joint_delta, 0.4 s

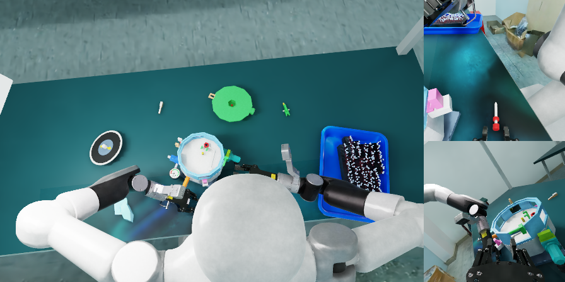R joints 41 70 -92 -111 87 -23 34, 301 -55 179, 32 95 1, 78 -26 -57, 34. L joints -74 58 126 -96 -37 -22 -38, 226 109 28, -26 -77 -58, -95 32 0, 30. Camera 8 51 1260, 36 -2 -93, -9 -100 -1

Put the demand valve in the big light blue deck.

R500500500500500500500501 L515483500506505501518501
